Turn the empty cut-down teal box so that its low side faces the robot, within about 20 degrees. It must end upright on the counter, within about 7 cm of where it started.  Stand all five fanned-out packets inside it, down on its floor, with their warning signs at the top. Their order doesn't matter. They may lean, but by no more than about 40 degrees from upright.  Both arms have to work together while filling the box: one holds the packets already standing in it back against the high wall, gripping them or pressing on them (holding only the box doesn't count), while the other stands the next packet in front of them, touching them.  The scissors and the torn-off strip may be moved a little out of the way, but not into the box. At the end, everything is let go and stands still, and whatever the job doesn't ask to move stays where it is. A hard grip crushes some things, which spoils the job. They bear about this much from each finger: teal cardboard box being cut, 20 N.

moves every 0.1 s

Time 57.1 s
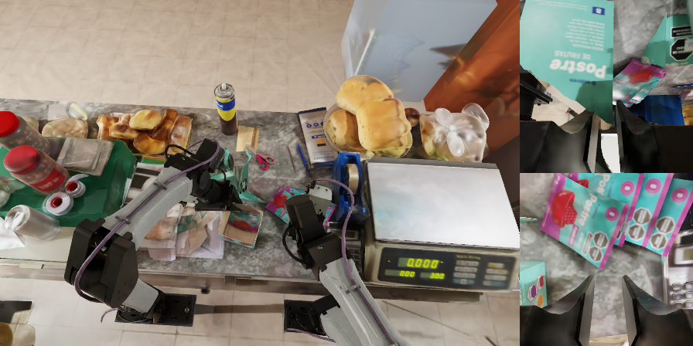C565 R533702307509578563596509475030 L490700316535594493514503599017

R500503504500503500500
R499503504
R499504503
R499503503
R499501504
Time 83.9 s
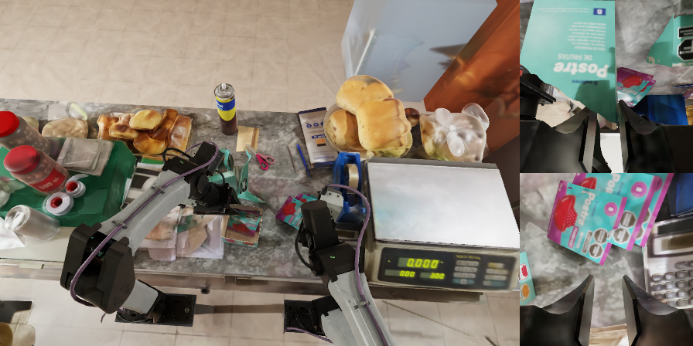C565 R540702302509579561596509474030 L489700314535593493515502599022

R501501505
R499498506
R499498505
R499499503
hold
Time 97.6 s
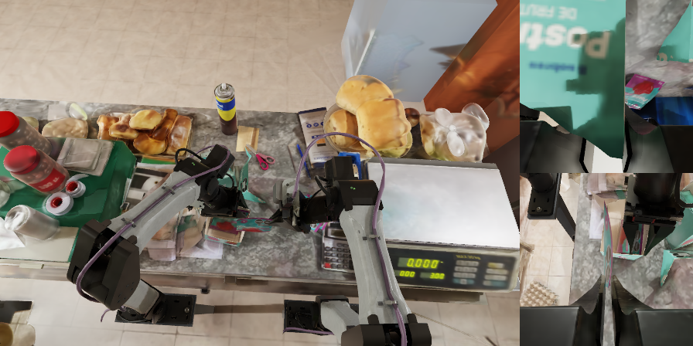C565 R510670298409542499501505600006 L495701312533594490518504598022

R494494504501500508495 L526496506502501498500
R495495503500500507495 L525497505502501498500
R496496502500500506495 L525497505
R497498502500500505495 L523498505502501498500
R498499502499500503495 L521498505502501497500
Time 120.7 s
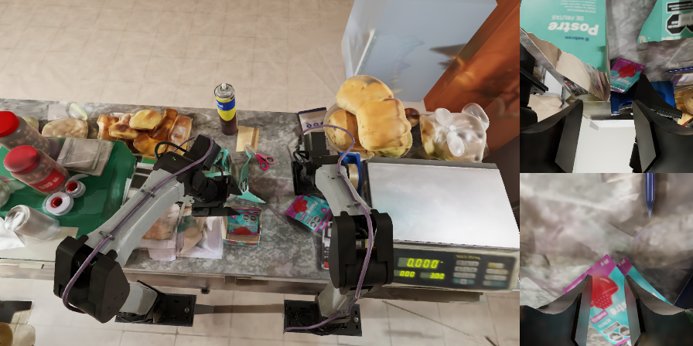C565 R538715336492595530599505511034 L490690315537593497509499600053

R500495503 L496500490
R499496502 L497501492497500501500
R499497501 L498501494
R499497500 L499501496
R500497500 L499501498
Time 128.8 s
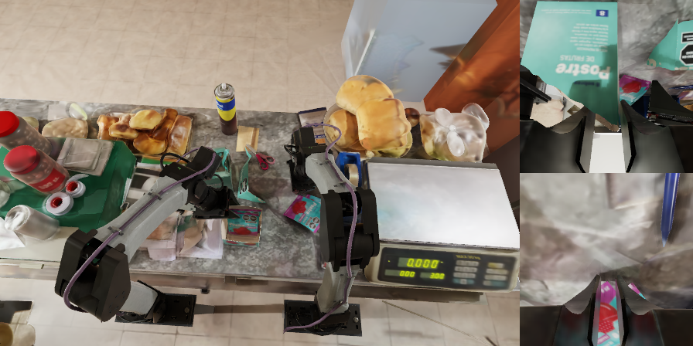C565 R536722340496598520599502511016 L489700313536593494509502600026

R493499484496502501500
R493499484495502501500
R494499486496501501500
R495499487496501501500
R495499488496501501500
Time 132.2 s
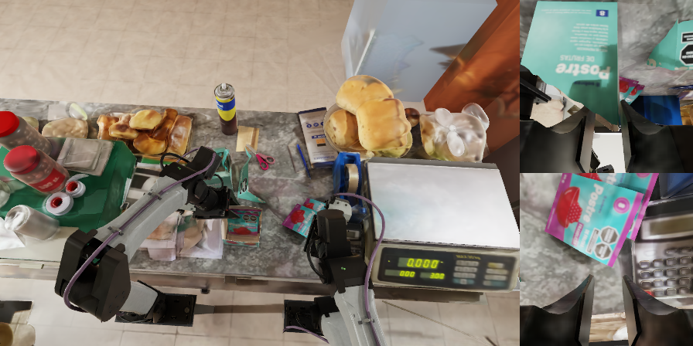C565 R544704296505582558597510477030 L489700313536593494509502600026

R508487518508505497500
R507487518509504498500
R504486517509503499500
R502486515508502499500
R500489511506501500500
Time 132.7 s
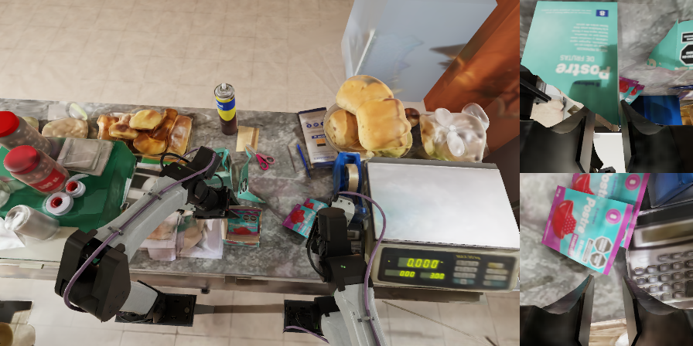C565 R546703299510579560596509473030 L489700313536593494509502600026

R500491508504500500500
R499493506503499500500
R499496503
hold
hold
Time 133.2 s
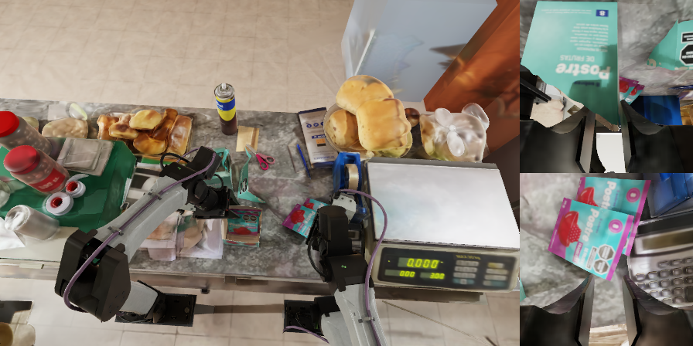C565 R546701301510577563596510473030 L489700313536593494509502600026

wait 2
R500505491505505511500
R500510482510510522500
R498517477514514531509
R490523477515513536509
R483526485515511540510
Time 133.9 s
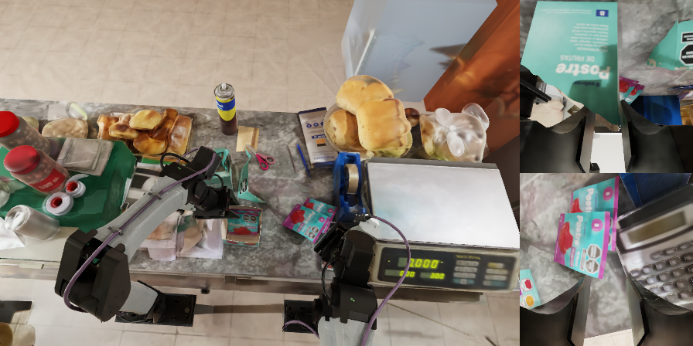C565 R552703295509565575582538458039 L489700313536593494509502600026

R478526490515509542505
R475523498512503535500
R472518504510497527500
R474513506506493518500
R481509505505495511500
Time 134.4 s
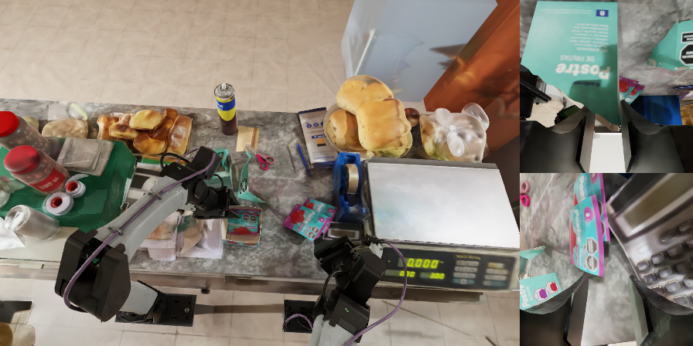C565 R549710294498558582561565455043 L489700313536593494509502600026

R487505504504496507500
R489506502503496506500
R490507500501496506500
R490508499501496505500
R490508499500497505500
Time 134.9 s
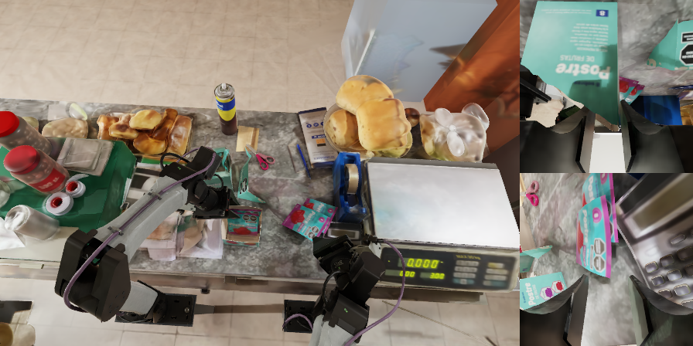C565 R548709295496555583561567458043 L489700313536593494509502600026

R491509499500497505500
R493506499500498504500
R495503500501498503500
R497500501
hold
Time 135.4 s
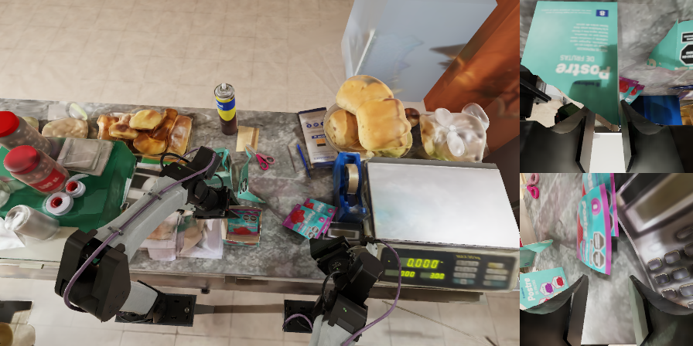C565 R546711295492555583559570460043 L489700313536593494509502600026

hold
hold
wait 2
R501504502
R501507505
R499509510
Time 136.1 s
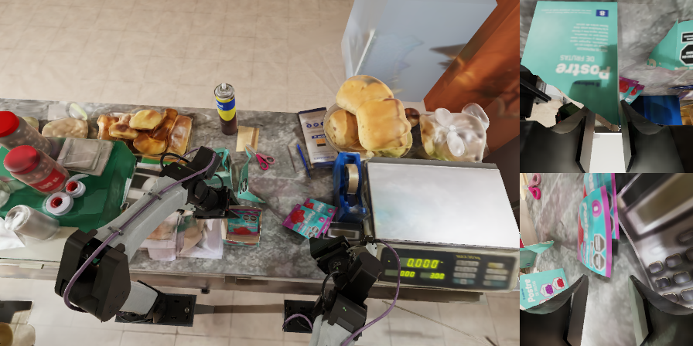C565 R545712296491554584559571461043 L489700313536593494509502600026

R498508513
R500505515499502498500
R505502516500505497500
R509500512501506497500
R510499508501506497500
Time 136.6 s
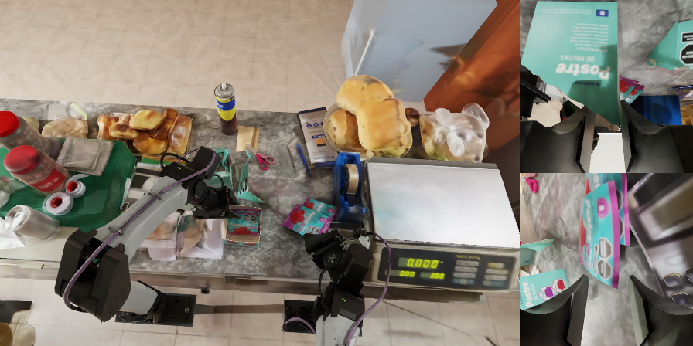C565 R542714299487555582559571462043 L489700313536593494509502600026

R509499505501505497460
R508500503500504497460
R507502502499504497476
R507506498497503497487
R506508497496503497488
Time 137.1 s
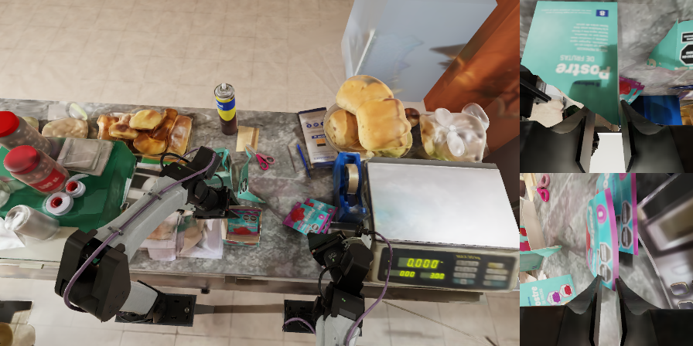C565 R543712301488552585558573464014 L489700313536593494509502600026

R506508497496503497488
R506508496496503497490
R506508496496503497490
R506508496496503497490
R506508496496503497490
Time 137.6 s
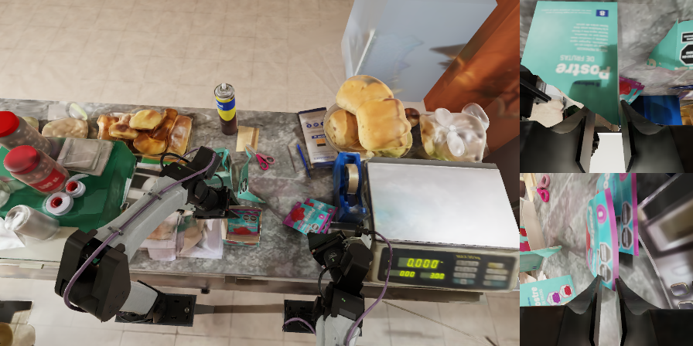C565 R543712301488551585558573464014 L489700313536593494509502600026

R506508496496503498490
R506508496496503498490
R505508496496502498490
R504508496496502498490
R502499498496502498490
R499490500496502498490
R497486501496502498490
R495483503497502499490
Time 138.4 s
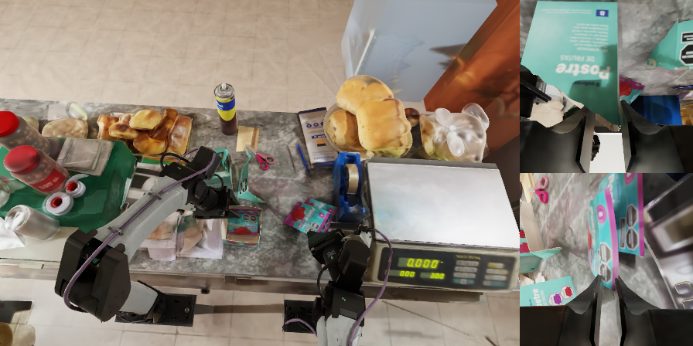C565 R543710302491554584560570462013 L489700313536593494509502600026

R494483503498502501490
R493483504498502502490
R493485503498502503490
R493485503499501503491
R494487502499501503492
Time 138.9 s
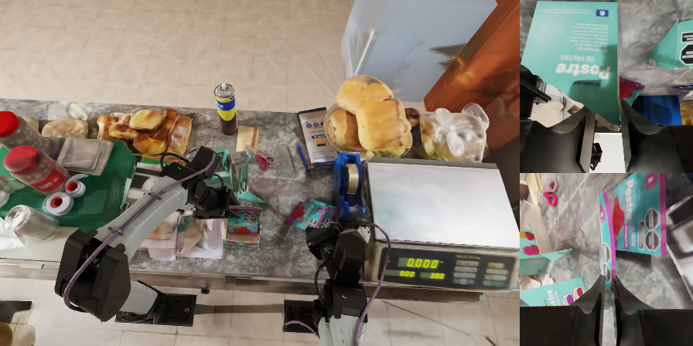C565 R541705304493554584561569461007 L489700313536593494509502600026

R494489501499501503493
R494490500498500503495
R493488500499500503495
R493485501499499503495
R493483501500498504495
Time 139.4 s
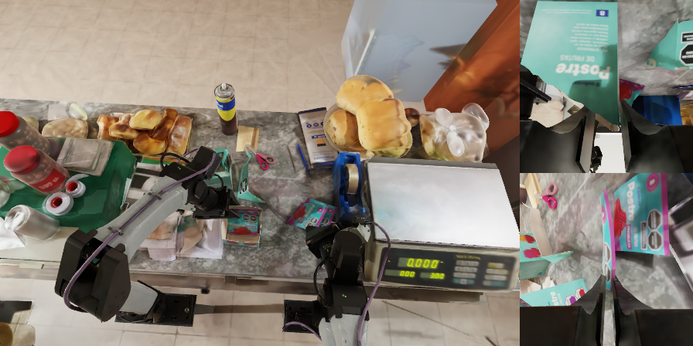C565 R540703304495556583561567458006 L489700313536593494509502600026

R493475501501498504495
R493467501502498505495
R492452501501496502495
R492439503501495500495
R490431503498491495495
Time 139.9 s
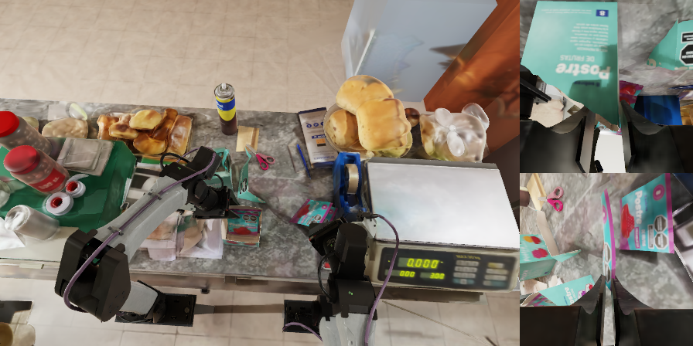C565 R541692304498560580563563454006 L489700313536593494509502600026

R489433499494488490495
R489444493491476483495
R491453488489465477495
R491464483488457473495
R486468481488451473495
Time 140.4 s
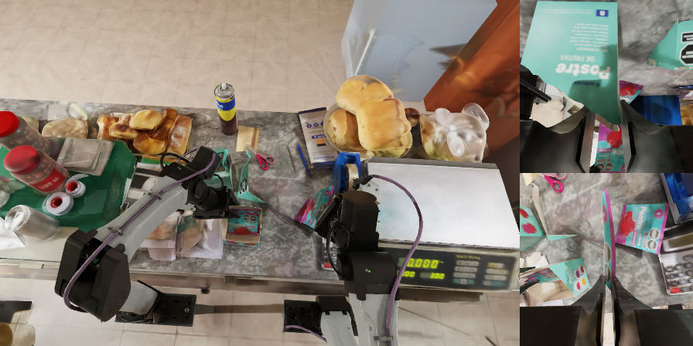C565 R542673304497572569589533469006 L489700313536593494509502600026

R481472481494441477495
R477475482500431483495
R474479483503424488495
R470478485505420491495
R464479487508422497495
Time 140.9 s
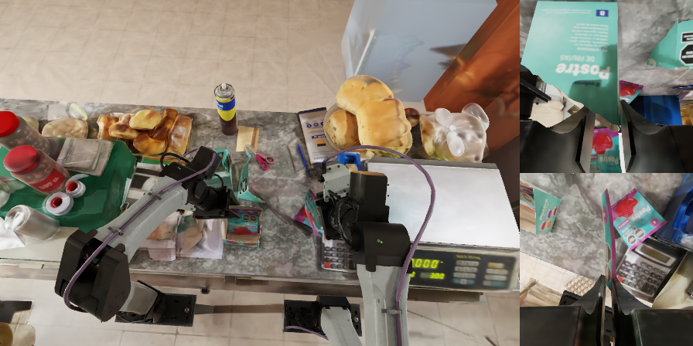C565 R541669300473583549591504542006 L489700313536593494509502600026

R461481486509426502495
R459483485509430506495
R456482486509433508495
R445484490508433514495
R434486491506433519495
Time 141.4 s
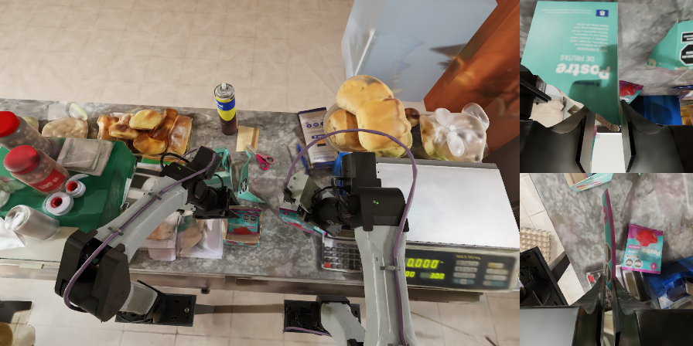C565 R532669298449585516530500595006 L489700313536593494509502600026

R426489496504446524495
R424490501502460527495
R430489504502477527495
R437487510502488525495
R448485511502495522495
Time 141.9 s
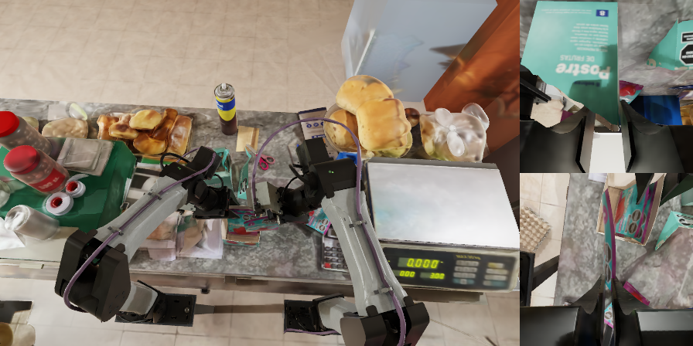C565 R512673301437577490485500599006 L489700313536593494509502600026

R456486508500499518495
R467486503497501516495
R475485499496502515495
R480485497495502514495
R480486495495501514495
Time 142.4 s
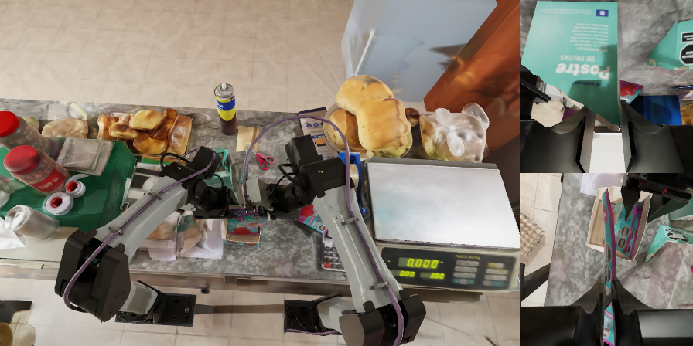C565 R508673303436576492484498599006 L489700313536593494509502600026

R481486495495500514495
R481486495495500514495
R482487494496500513495
R484487495496500512495
R487489495497499510495
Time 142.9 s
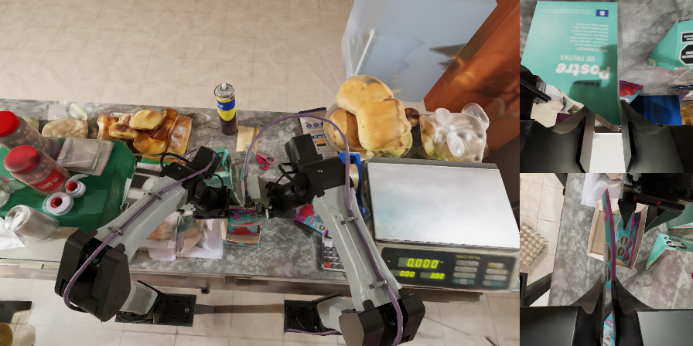C565 R505672303431571491486499599006 L489700313536593494509502600026

R490491495498499508495
R493493496499499505495
R496495497500499503495
R498496498
R499497499
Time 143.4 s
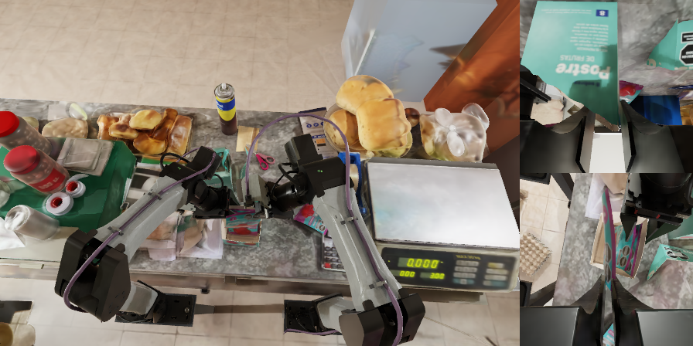C565 R503670302427567489485501599006 L489700313536593494509502600026

R500498500
hold
R501498501
hold
R501498501
R501498501
R501498501
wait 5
R501507500499500500495
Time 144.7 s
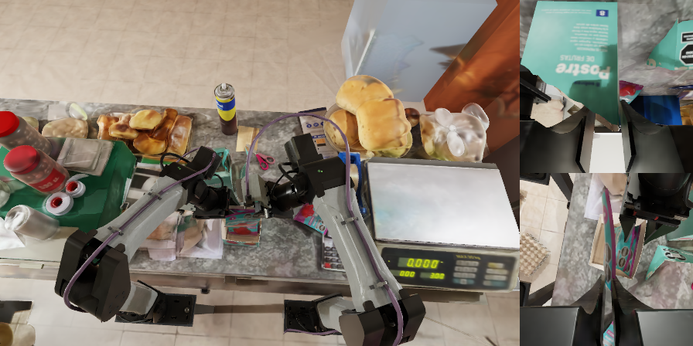C565 R503670302426567489485499599006 L489700313536593494509502600026

R501514500498499500495
R502521500
R504527498
R507525498497500499495
R510518498
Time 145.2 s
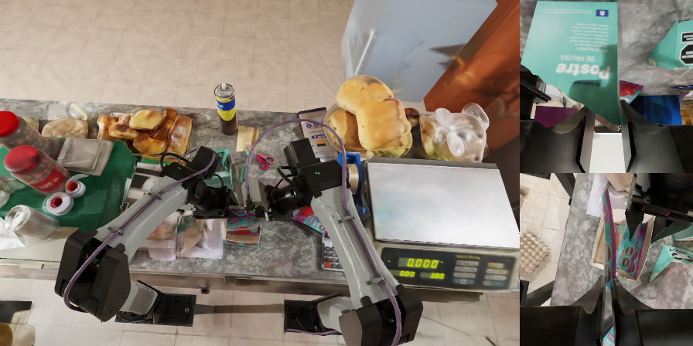C565 R503674301427567487483500598006 L489700313536593494509502600026

R510513499
R509512498499501498495
R504516496498500496495
R501519496498501494495
R499524496498502491495
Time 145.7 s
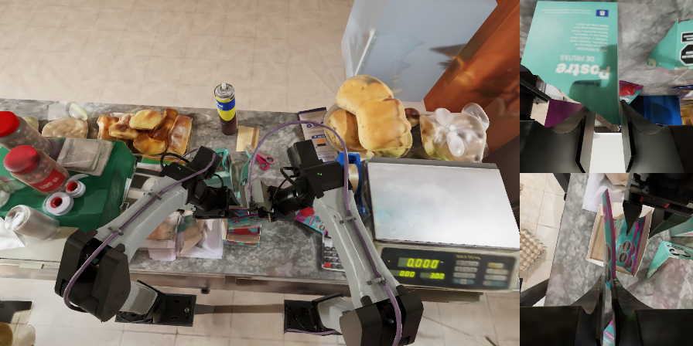C565 R504677302428569489482498598006 L489700313536593494509502600026

R496527496498504489495
R494530495495510488495
R493532496492517487495
R496536499487522490495
R499539503484525493495
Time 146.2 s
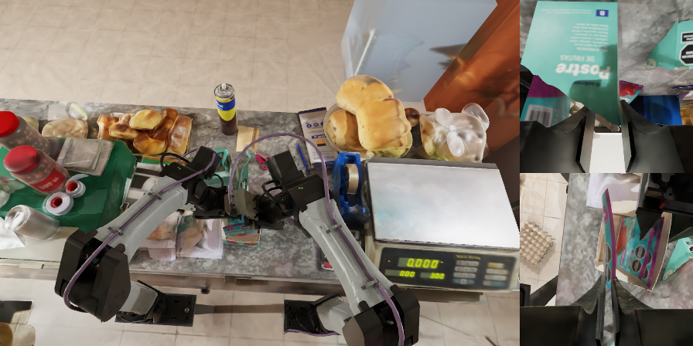C565 R500685299435575490491506599006 L489700313536593494509502600026

R502538504487520495495
R502535504491513496495
R502530504494508496495
R501526504495506495495
R502522503499505495495
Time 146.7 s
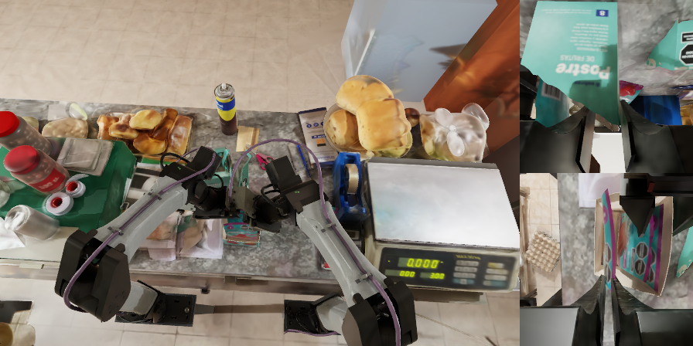C565 R500691300435576493503511599006 L489700313536593494509502600026

R503519502502504495495
R504517502505503495495
R504512504508503495495
R504509508508503496495
R505509511506503497495
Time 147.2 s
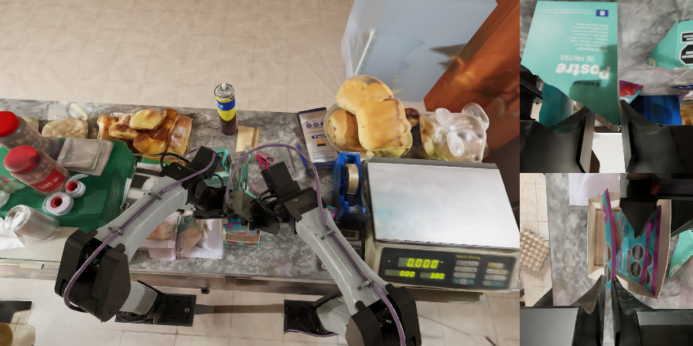C565 R499693301437578499503504600006 L489700313536593495509502600026

R506511510501504497495
R505512511499503497495
R505511511494503497495
R504511512490503498495
R504509511491503498495
R504508508495502498495
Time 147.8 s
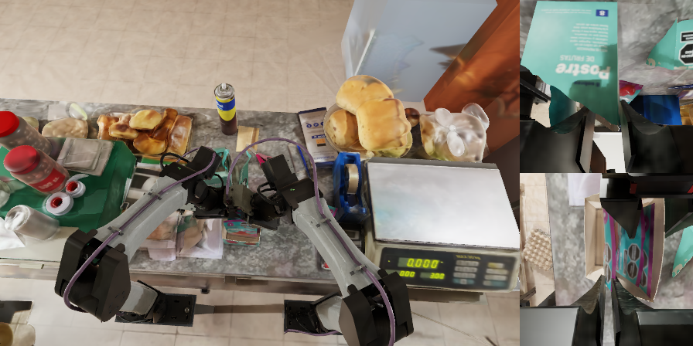C565 R499694303438578495505511599006 L489700313536593495509502600026

R504508505
R504507505
R504507505
R504507505
R504507504
